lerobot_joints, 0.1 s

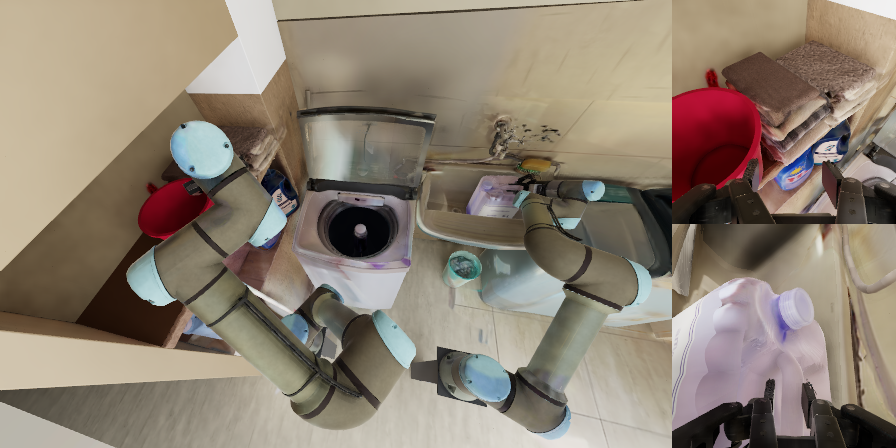R joints -109 -147 -59 -34 131 67, 860 -558 99, 57 50 -65, 73 7 68, 27. L joints -33 -53 -83 -89 87 189, 277 469 655, 42 56 -71, 76 -64 -5, 59. Camera -57 42 1073, 50 20 -84, 21 -97 -10
{"right_j1.pos": -109.1, "right_j2.pos": -147.0, "right_j3.pos": -59.5, "right_j4.pos": -34.1, "right_j5.pos": 130.6, "right_j6.pos": 67.1, "right_grip.pos": 31, "left_j1.pos": -32.6, "left_j2.pos": -53.5, "left_j3.pos": -83.3, "left_j4.pos": -89.4, "left_j5.pos": 87.1, "left_j6.pos": 188.5, "left_grip.pos": 67}

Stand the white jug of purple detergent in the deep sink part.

{"right_j1.pos": -110.2, "right_j2.pos": -139.0, "right_j3.pos": -64.6, "right_j4.pos": -41.5, "right_j5.pos": 132.7, "right_j6.pos": 68.4, "right_grip.pos": 40, "left_j1.pos": -24.8, "left_j2.pos": -54.8, "left_j3.pos": -85.1, "left_j4.pos": -86.7, "left_j5.pos": 83.3, "left_j6.pos": 193.7, "left_grip.pos": 56}
